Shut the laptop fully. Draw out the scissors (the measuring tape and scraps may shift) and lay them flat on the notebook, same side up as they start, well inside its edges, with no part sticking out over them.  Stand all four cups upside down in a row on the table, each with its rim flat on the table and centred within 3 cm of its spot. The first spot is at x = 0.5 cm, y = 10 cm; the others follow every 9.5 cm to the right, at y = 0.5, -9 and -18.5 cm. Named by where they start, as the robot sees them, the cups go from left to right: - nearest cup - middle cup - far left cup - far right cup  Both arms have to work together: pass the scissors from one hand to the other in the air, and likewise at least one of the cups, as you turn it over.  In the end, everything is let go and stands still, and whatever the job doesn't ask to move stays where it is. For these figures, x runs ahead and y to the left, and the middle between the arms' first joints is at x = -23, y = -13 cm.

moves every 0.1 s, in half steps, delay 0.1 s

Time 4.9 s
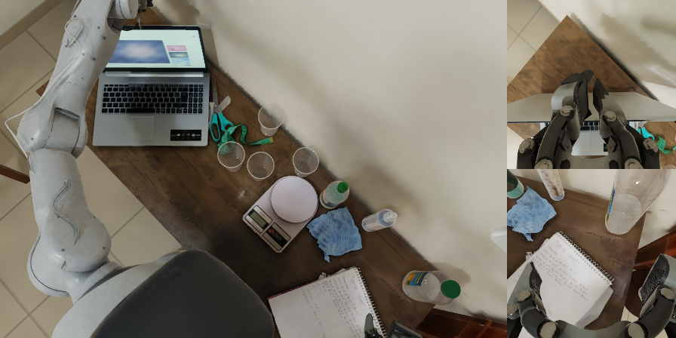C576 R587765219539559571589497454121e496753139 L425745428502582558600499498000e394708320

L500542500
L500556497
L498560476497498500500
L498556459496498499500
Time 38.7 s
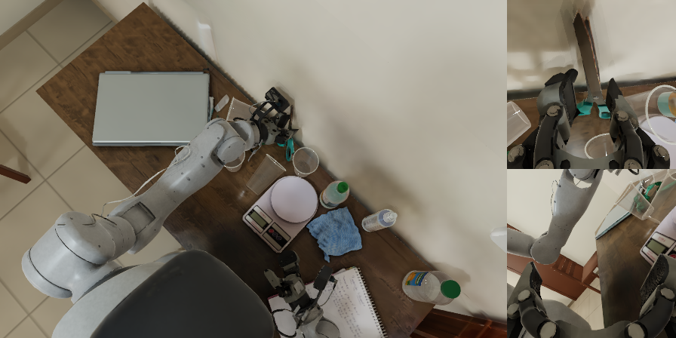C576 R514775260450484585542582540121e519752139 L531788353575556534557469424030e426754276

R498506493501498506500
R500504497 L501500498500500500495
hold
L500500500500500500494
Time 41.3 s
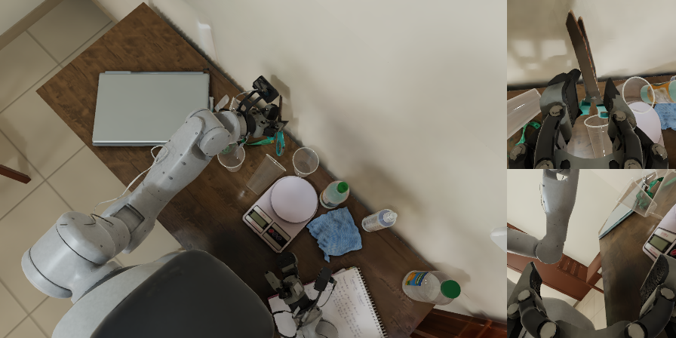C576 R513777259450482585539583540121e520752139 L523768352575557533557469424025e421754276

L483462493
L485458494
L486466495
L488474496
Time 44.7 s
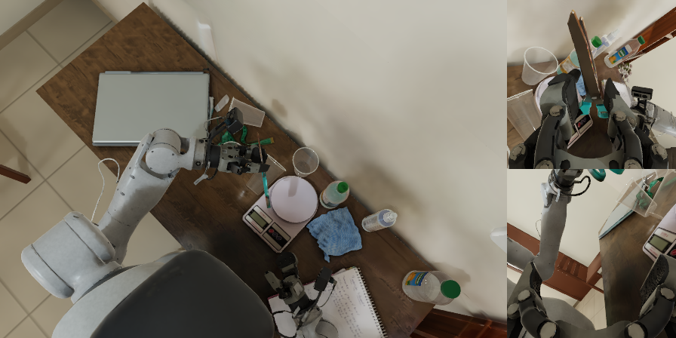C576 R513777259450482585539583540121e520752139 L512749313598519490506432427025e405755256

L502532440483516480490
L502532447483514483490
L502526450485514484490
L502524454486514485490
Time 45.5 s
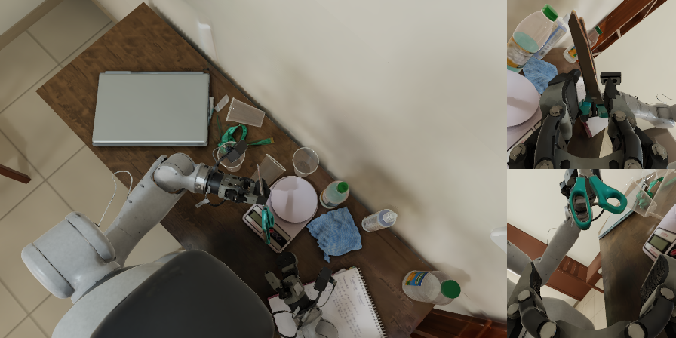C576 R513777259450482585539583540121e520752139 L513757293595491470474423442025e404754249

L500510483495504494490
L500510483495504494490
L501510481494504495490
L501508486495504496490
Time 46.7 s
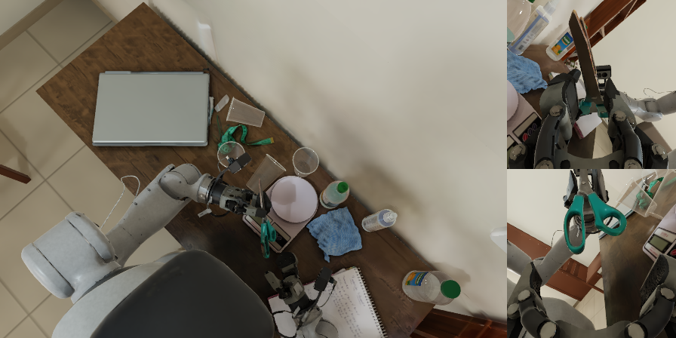C576 R513777259450482585539583540121e520752139 L513760285592480465464422449025e403754250

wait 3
R497498508500500500494
R494496515500500500494
R489492529
R485488541
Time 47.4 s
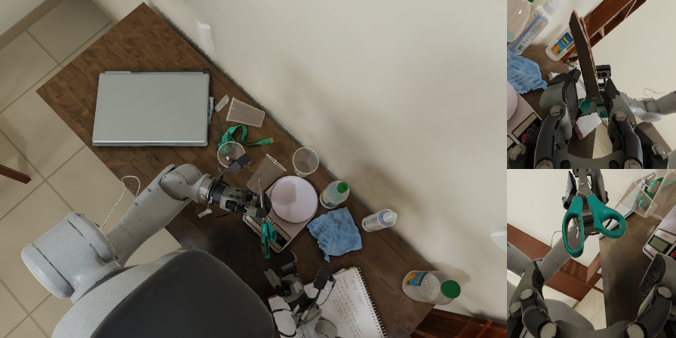C576 R513777261450483585539583540116e520752140 L513760285592480465464422449025e403754250

R486484547503500502500
R488482543
R491488536
R493492522
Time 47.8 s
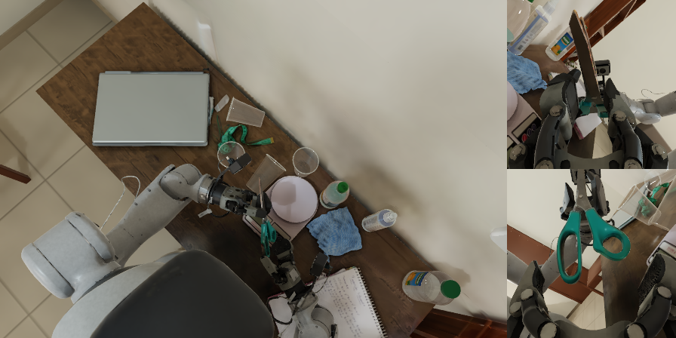C576 R511774269450481585538583541116e518755145 L513760285592480465464422449025e403754250

R496494519
R497494518
R497492518
R497494515
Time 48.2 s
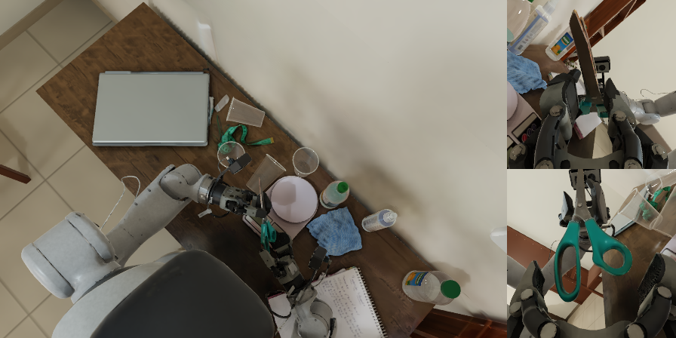C576 R510773272450481585538583541116e518756148 L513760285592480465464422450025e403754250

R495494514
R496496512500500500487
R498494513500500500487
R497496510500500500491
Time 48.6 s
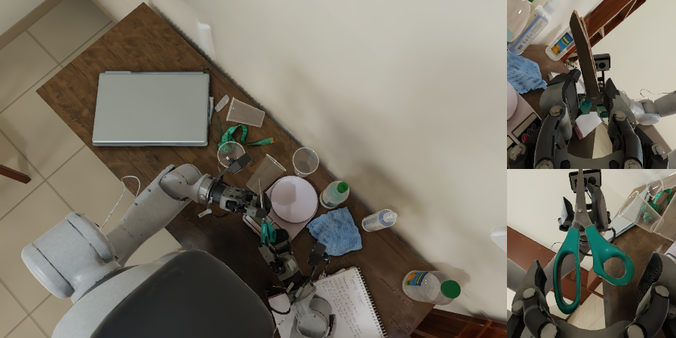C576 R510772275450481585538583541108e518756150 L513760285592480465464422450025e403754250

R498498506500500500493
R499500502500500500494
hold
hold
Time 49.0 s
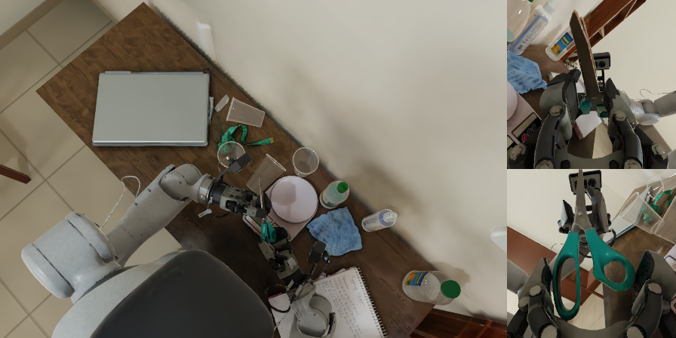C576 R509771275450481585538583541098e518757150 L513760285592480465464422450025e403754250

hold
hold
R499500502500500500495
R499500502500500500495
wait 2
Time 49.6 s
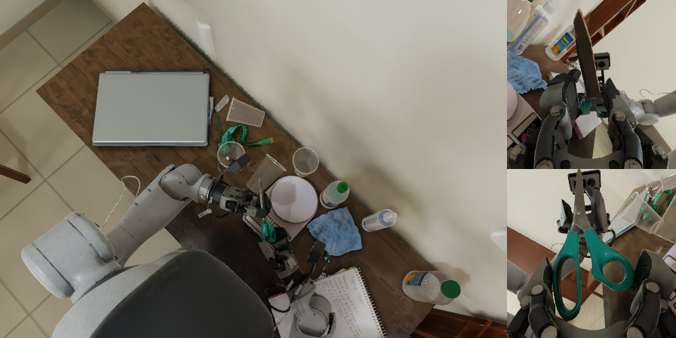C576 R509772275450481585538583541094e518757150 L513760285592480465464422450025e403754250

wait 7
R500500500500500500494
R500500500500500500494
R500500500500500500495
hold
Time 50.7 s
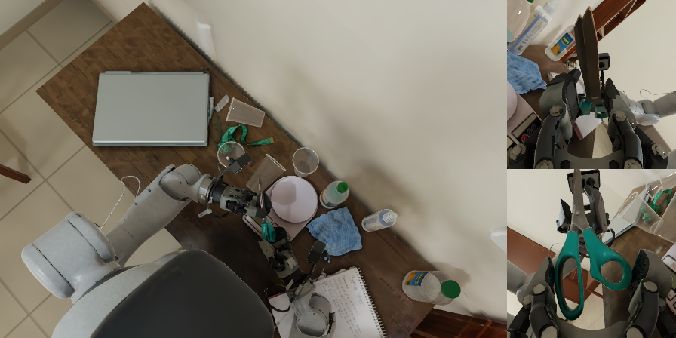C576 R509772276450482585538583540089e518757150 L513760285592480465464422450025e403754250

hold
hold
R500498500500500500495
R500498500500500500495
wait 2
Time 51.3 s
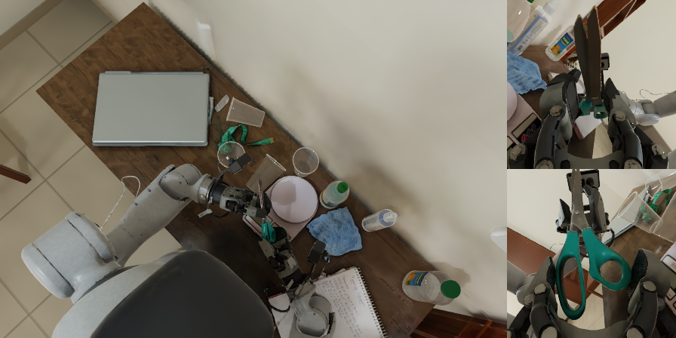C576 R509772276450482585538583540087e518757150 L513760285592480465464422450025e403754250

hold
R500498500502500501490
hold
R500498500500500500504
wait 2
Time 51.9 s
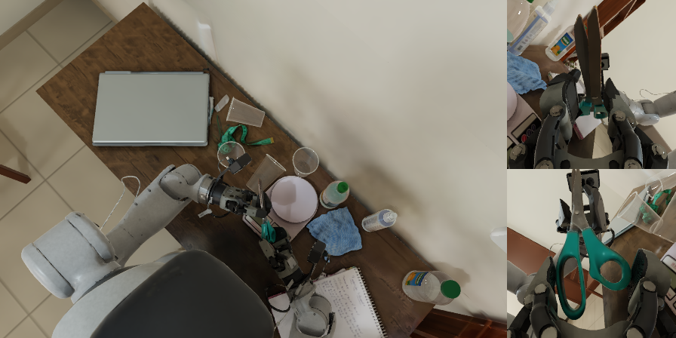C576 R509772276450482585538583540087e518757150 L513760285592480465463422450025e403754250

R500500500500500500490
hold
hold
hold
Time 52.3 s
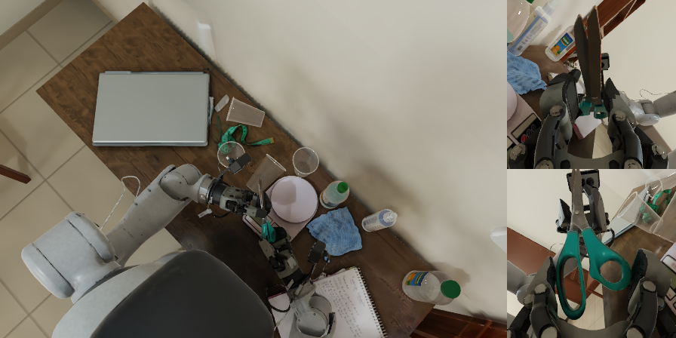C576 R509772276450482585538583540087e518757150 L513760285592480465463422450025e403754250

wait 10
L500502500500502500531
L500502500500502500531
L500498503498500499522
R503508500 L500494503500500497505
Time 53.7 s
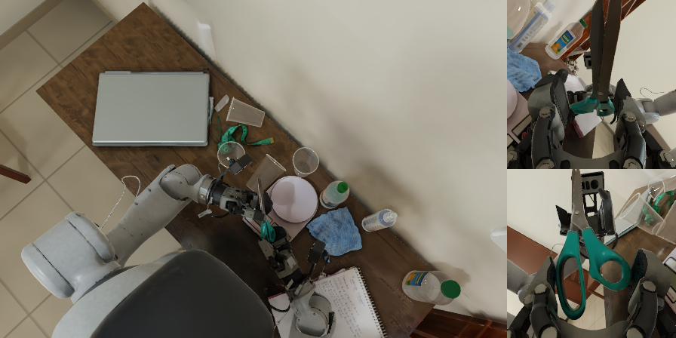C576 R509771276450481584538583541087e518757150 L513761285591481464464421450052e403754250

R501508498 L500496503
R501506498 L500498500
R501504498
hold
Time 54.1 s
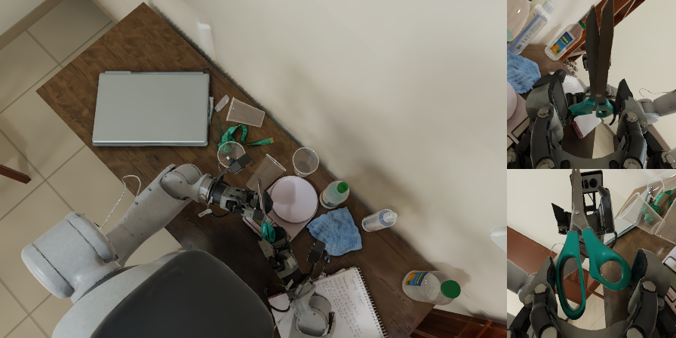C576 R509771276450481584538583541087e518757150 L513760285591480464463422450054e403754250

hold
L492502504
L482504507
L468508513
L453512520502498504500
R503500500 L446512530507496510540
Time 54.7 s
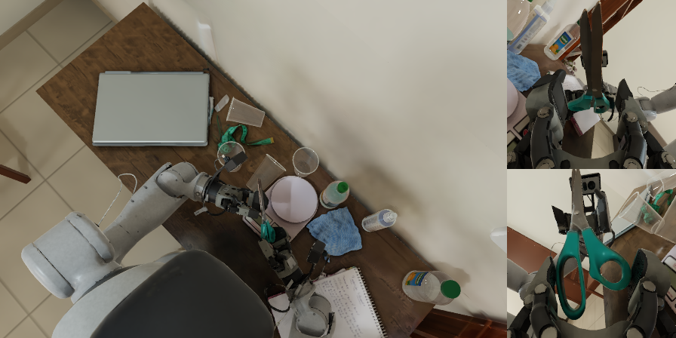C576 R509771275450481585538583541087e518757150 L509761287591479464462422450054e400754252

R504500498498502499490 L444506536511494513540
R512502487495506494490 L449496542520492517539
R519502477493510490490 L455492544523492522520
R532502464487518483490 L460486545527490525509
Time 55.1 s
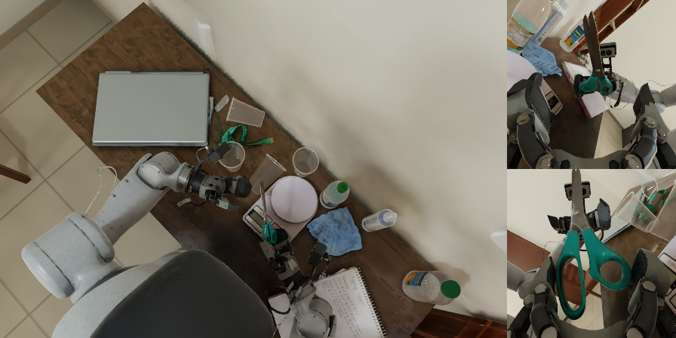C576 R511772274452485586541583537087e517756147 L499762294594492467473424441100e392751253

R539504454483522480490 L461486546530490527500
R539504444481522479490 L461488546530490527500
R538506441481522476490 L462490549530488527500
R538508438481524476490 L462496549529488529500
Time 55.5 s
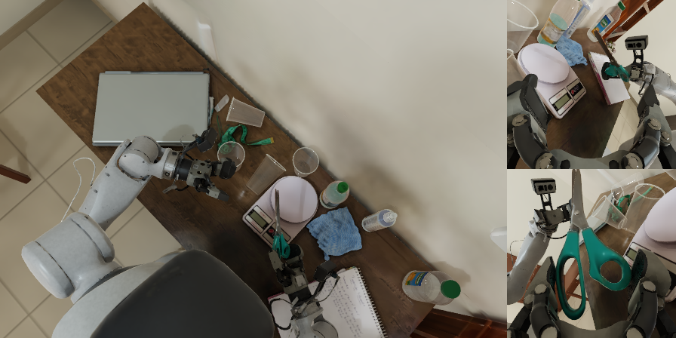C576 R519774265465503594558579519087e514750134 L491760304595517474491434426105e386748254

R536508437479524477490 L460498548529490529500e465480517
R532510437479524477490 L459504549530490527500e467480518
R531510438479524477490 L460508548530490527500
R531510438479524477490 L464510546528490526500
